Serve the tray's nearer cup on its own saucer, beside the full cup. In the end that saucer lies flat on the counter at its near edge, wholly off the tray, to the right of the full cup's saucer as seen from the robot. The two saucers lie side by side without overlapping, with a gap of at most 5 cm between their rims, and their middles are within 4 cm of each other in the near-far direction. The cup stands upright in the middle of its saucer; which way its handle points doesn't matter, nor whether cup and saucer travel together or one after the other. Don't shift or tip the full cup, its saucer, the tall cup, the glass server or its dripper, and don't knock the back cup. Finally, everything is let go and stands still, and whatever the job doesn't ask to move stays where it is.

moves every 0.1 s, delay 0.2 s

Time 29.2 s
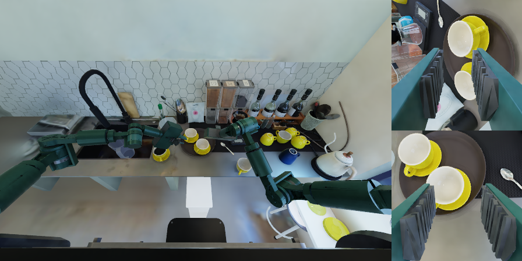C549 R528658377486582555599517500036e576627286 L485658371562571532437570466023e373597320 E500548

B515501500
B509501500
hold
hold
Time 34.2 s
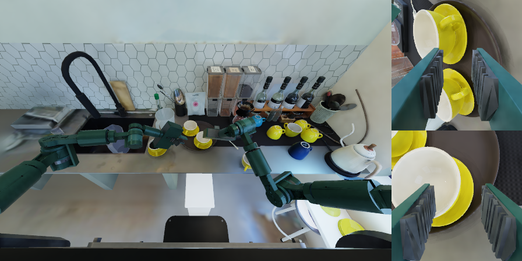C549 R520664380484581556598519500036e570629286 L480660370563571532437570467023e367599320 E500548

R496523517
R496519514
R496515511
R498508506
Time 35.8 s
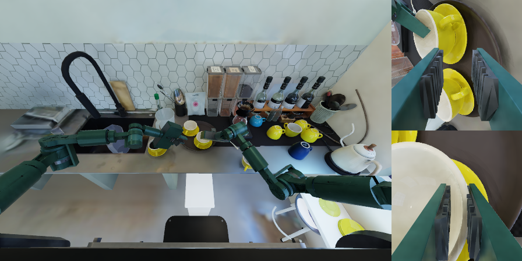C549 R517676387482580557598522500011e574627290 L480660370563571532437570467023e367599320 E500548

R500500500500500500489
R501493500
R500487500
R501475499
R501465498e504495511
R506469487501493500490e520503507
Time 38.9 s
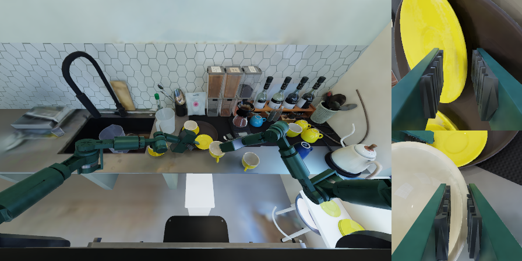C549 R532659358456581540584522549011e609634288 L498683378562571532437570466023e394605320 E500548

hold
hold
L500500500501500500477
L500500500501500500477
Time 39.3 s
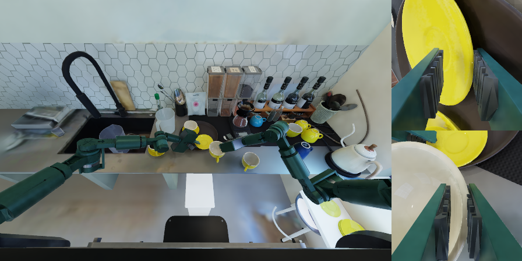C549 R532659358456581540585522549011e609634288 L499683378562571532437570467023e396605320 E500548

L500501500500500500485
L500500500500499500487
L500500500500500500487
L500501500500500500488
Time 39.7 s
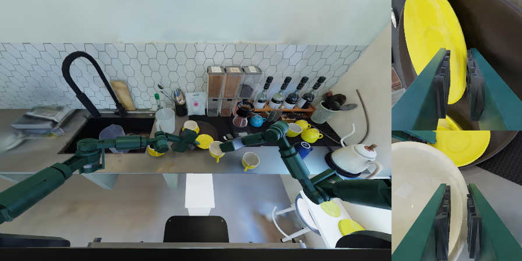C549 R532659358456581540585522549011e609634288 L500682379563571532437571467013e395605320 E500548

L500493500
L500487500
L500480500
L498477499
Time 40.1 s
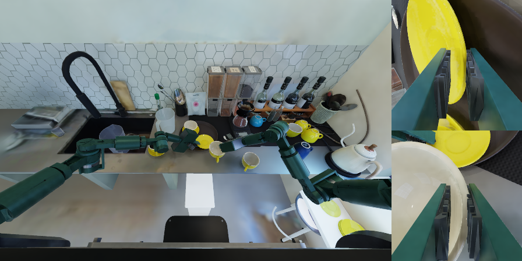C549 R532659358456581540585522549011e609634288 L500681378563571532437571467012e395605320 E500548

L494471496501500500490
L490466494501500500492
L478474485502492498493
L468482477504484496493
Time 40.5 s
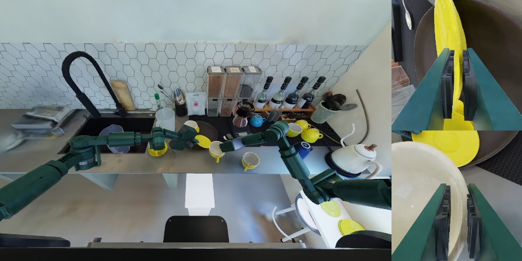C549 R532659358456581540585522549011e609634287 L497669375562572532437570467007e387605319 E500548

L458496469506479495493
L454502467507475495493
L453506463507475495493
L452505462506475494493
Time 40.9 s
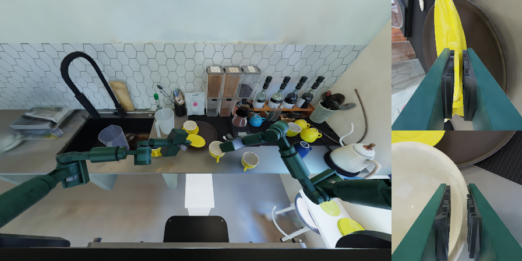C549 R532659358456581540584522549011e609634288 L484664366556565552451576457007e375617308 E500548

L459510466505478495493
L466514471504482496493e495526443
L476519478502491498493
L482522484
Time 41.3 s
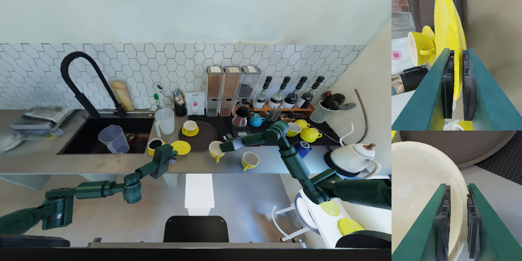C549 R532659358456581540584522549011e609634288 L465668352538556573473583450007e368633283 E500548

L487520490
L490517493
L495508496
L499502499
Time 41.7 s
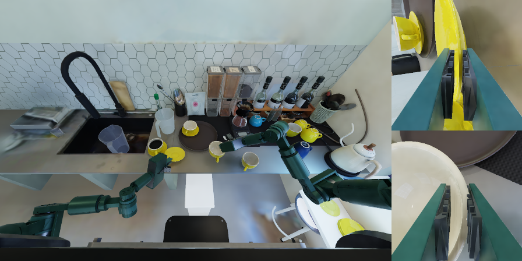C549 R532659358456581540584522549011e609634288 L458676345535555576477583450007e364636272 E500548

hold
hold
hold
hold
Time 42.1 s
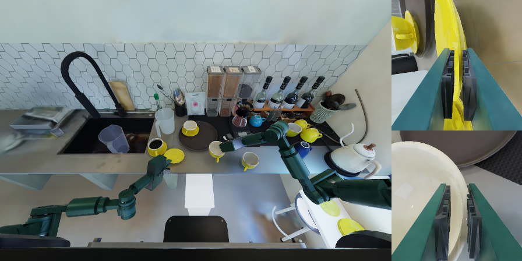C549 R532659358456581540584522549011e609634288 L457678345535556575477583450007e363636271 E500548

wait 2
L503503503
L506506507
L505505509
L504503509
L501502510
L499502510
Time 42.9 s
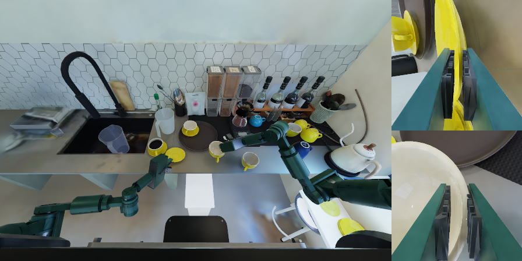C549 R532659358456581540584522549011e609634288 L459679348535555576477583450007e365636273 E500548

L499503509
L500504506
L499507503
L499509501
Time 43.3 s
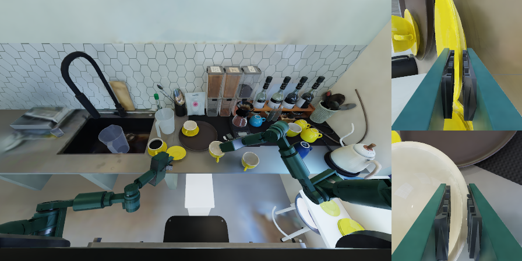C549 R532659358456581540584522549011e609634288 L460680352536555576477584450007e365636275 E500548

L500509500
L499509499
L499507499
L499505499
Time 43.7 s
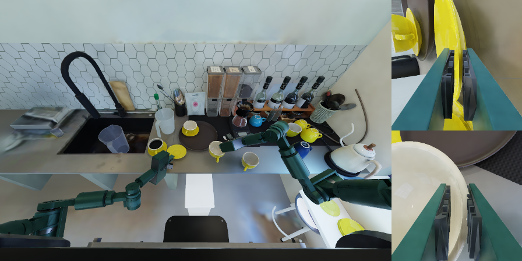C549 R532659358456581540584522549011e609634288 L460680353536553577478585452007e366636275 E500548

L499504499
L499503499
L499503499
L499503499
L499503499
L499503498
L498503498
L498503499
L499503499
L499503499
L499503499
L497502497
L494501496
L495504497
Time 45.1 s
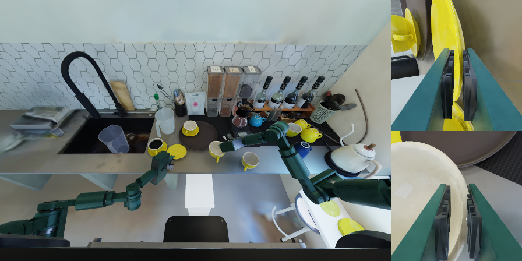C549 R532659358456581540584522549011e609634288 L460681353536553576478585452008e366636275 E500548

L497506498
L499506499500500500514
L499506499500500500505
L499505499499500501508
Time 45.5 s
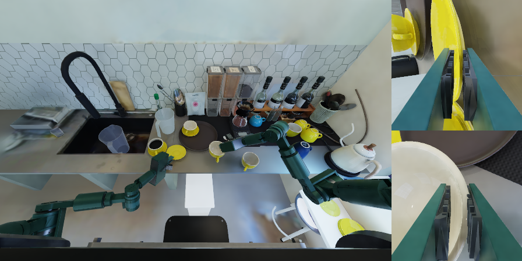C549 R532659358456581540584522549011e609634288 L459682352536553576478585451010e365636274 E500548

L500503500
L499502499
hold
hold
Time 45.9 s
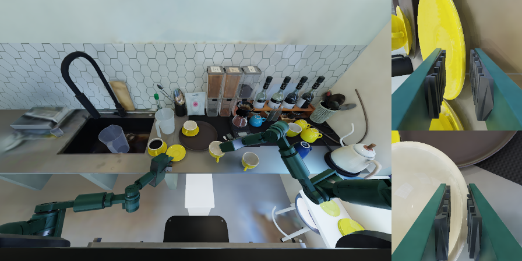C549 R532659358456581540584522549011e609634288 L458685352536555576477584450020e364636273 E500548

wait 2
L498500495
L496499490
L493498487
L492497486
R493501502 L487491482500500500505
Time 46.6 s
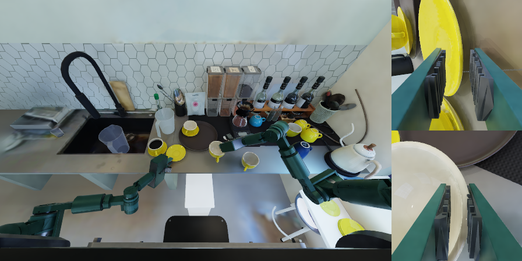C549 R532659358456581540584522549011e609634288 L457684349536555576477584450020e363636272 E500548

R486501503 L483485479500500500505
R472501505 L477479473500500500510
R461502507 L472473468500500500507
R452501508 L472474469500500500509
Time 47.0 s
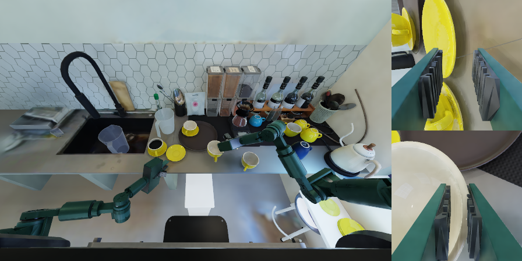C549 R528660359457581540585522548011e605634289 L452678341536555575477584450026e356635267 E500548

R447501510 L475477472500499500506
R445501510 L482484480500500500505
R445501510 L488490487
R446503510 L494496494e497500487
